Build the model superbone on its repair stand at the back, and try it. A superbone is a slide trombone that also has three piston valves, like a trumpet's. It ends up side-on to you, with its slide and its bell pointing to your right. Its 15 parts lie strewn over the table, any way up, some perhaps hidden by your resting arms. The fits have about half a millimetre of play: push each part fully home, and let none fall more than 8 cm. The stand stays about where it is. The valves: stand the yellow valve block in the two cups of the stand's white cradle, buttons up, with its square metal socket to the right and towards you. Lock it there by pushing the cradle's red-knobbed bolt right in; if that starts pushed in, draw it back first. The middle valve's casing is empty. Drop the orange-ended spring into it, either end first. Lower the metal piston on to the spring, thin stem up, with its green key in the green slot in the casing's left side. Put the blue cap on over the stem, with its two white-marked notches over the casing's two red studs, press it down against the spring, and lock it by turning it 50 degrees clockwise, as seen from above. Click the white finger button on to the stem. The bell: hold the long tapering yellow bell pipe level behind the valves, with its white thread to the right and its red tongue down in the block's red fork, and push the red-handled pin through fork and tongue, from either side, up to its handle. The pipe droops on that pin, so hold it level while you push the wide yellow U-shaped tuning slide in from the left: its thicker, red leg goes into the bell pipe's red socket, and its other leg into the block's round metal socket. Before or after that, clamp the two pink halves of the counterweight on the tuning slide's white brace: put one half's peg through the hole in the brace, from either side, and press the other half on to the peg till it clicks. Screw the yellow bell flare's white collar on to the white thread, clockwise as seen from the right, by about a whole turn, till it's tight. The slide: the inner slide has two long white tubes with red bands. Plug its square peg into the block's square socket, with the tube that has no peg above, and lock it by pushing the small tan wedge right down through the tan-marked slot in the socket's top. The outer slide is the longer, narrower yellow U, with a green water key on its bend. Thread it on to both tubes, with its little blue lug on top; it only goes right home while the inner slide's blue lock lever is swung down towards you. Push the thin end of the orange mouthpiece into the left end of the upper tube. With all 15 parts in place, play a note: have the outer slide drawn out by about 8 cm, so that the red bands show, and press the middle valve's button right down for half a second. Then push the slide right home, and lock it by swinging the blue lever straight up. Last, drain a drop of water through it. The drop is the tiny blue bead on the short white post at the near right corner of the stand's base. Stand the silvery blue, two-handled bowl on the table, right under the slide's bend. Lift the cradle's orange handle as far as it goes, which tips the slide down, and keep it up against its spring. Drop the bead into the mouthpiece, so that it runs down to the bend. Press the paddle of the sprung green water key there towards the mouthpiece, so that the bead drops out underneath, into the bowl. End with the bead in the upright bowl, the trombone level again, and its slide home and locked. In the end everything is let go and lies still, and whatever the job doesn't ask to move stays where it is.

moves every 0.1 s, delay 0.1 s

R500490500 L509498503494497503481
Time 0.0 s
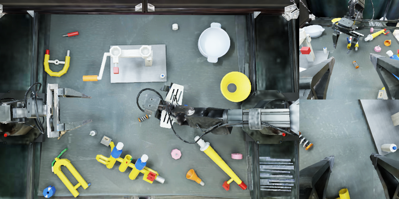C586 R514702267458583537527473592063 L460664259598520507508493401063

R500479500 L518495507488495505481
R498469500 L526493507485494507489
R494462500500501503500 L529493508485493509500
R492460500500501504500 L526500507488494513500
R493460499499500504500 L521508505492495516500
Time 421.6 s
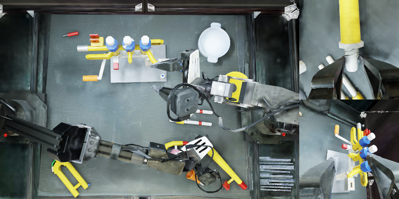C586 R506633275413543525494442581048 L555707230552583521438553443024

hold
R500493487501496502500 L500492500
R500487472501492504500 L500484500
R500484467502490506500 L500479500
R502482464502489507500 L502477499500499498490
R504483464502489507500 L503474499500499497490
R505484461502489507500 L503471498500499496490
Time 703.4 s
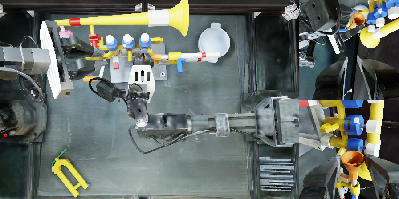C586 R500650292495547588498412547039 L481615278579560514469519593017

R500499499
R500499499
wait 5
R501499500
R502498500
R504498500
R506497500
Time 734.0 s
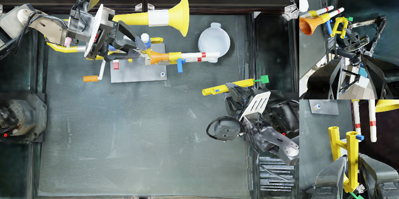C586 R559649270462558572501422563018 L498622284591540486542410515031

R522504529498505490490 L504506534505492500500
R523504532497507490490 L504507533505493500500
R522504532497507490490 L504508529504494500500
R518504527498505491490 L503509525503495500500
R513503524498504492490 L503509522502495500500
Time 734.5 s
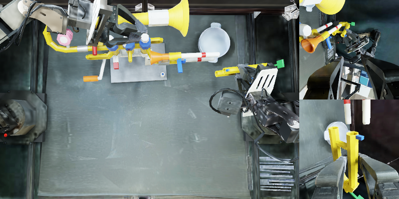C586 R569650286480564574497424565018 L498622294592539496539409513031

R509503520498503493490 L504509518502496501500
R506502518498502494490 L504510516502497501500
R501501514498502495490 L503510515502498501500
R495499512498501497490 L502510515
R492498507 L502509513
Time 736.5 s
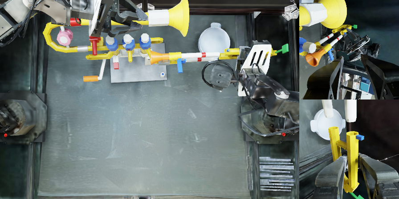C586 R569651296494568573494426568018 L499625301592538501538408512031

R491497495500497501490 L501502503
R491498496500497501490 L501503502
R491498496500497501490 L501502502
R491498496500497501490 L501503502
R492498496500497501490 L501503502
R491498496500497501490 L501503502
R491498496500497501490 L500502502
R491498496500497501490
R491498496500497501490
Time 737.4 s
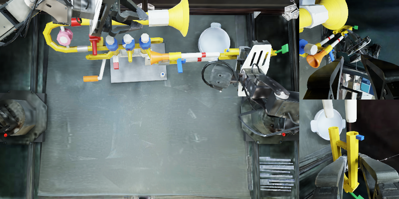C586 R569651296493568573494426567018 L499626302592539502538408512031

R491498496500497501490
R491498496500497501490
R491498496500497501490
R491498496500497501490
R492498496500497501490
R492498496500497501490
R491498496500497501490
R491498496500497501490
R492498496500497501490
R491498496500497501490
R491498496500497501490
R491498496500497501490
R491498496500497501490
R491498496500497501490
R491498496500497501490
R491498496500497501490
R489496494500496501490
R489495493500496502490
R491496494500496501490
R492497496
R491498497
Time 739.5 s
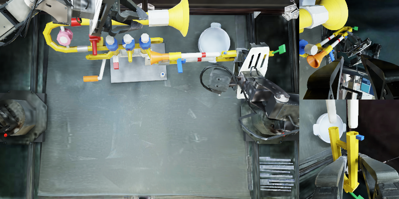C586 R566650294489568573493426567018 L499626302592539502538408512031

R491498497
R491499497
R494499498
R496499498
R497499499
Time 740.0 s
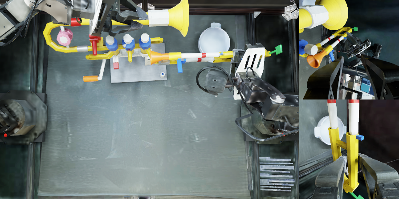C586 R564650294490568573492426567018 L499626302592539502538408512031

R497498499
R498498499
R498498499
R497499499
R497499499
R498498499
R498498499
R498498499
R497499499
R497499499
R498499499
R498499499
R498499499
R498499499
R498499499
R498499499
R498499499
R498499499
R498500499
R498499499
R498499499
hold
R498499499
R499499499
R499500499
R499500499
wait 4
R499500499499501501490
R498500499499503500490
R496501499
R494500499
R493500499
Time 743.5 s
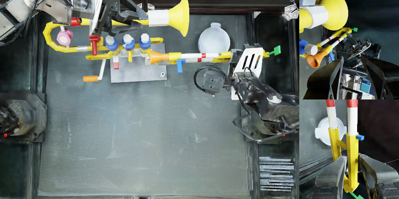C586 R563650294491568573493427568018 L499626302592539502538408512031

R493500499
R493500499
R493500500
R493500499
R493499499
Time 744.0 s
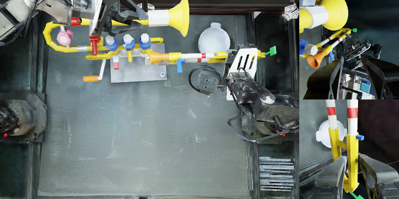C586 R560650293491568573493427568018 L499626302592539502538408512031

R492499499
R493499500
R493500500
R493500500
R492500499
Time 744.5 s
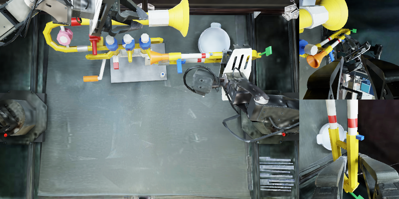C586 R556650293491568573493427568018 L499626302592539502538408512031

R493499499
R492499499
R493500500
R493500500
R493499499
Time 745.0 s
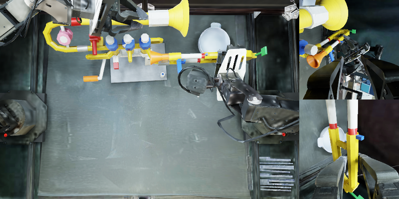C586 R553650293491568573493427568018 L499626302592539502538408512031

R493500499
R492500499
R492499499
R492500499
R493500499
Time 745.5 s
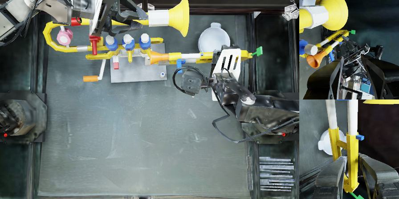C586 R550650293491568573493427568018 L499626302592539502538408512031

R493500499
R493499499
R493500499
R493499499
R493500499500500501490
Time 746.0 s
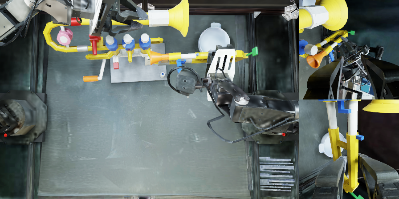C586 R547650293491568573493427568018 L499626302592539502538408512031

R493500498
R493500498
R493499499
R492499499
R492500499
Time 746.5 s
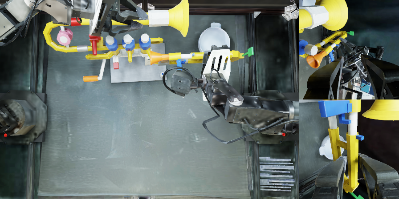C586 R544650293491568573493426567018 L499626302592539502538408512031

R493500499
R493499498
R493499498
R492499499
R493499499
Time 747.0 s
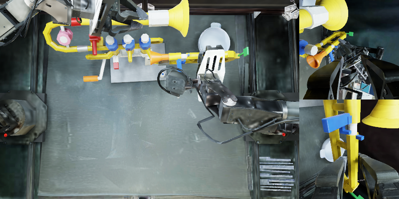C586 R541650293491568573493426567018 L499626302592539502538408512031

R493499498
R493499498
R493499498
R493499499
R493499498
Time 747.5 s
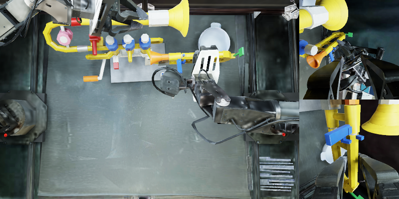C586 R537650292491568573493426567018 L499626302592539502538408512031

R493499499
R500500500500500500490
R500500500
R501501500
R501500499
R502500499
R502500499
R511500499 L497504499501500506470
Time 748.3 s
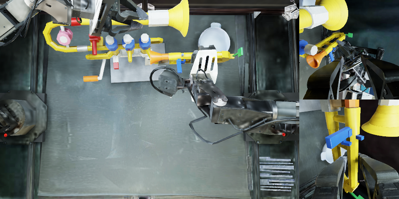C586 R537650292492568573493426567018 L499626302592539502538408512031

R520500499 L494508497502501512470
R528499500 L491510497504501517483
R531500501 L490512497505501519500
R531500501 L491513496505502520500
R531501501 L490514496505502521500
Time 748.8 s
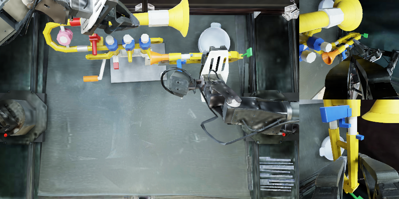C586 R544649292491567573493426567018 L494629302582557504557418510000

R528501501 L490514497505501521500
R526501501 L489514497505501520500
R522501502 L490513497504501519500
R520502502 L491512497504501518500
R517502501 L493510498503501515500
